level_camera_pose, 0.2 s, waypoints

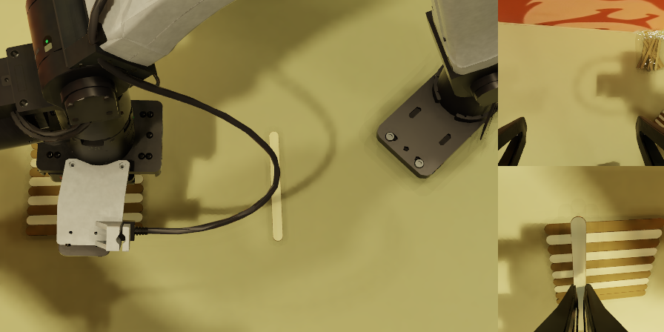R -135 693 236, -9 100 -2, -100 -9 -1, 8. L -455 428 69, -33 88 34, 71 -1 70, 98. Camera 737, 0 94 33, 100 0 0
R466673309491600498400491499008 L386607267467588534571499570098

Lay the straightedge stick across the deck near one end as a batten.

R465671309489599498401489497004 L386607267467588535572499570098
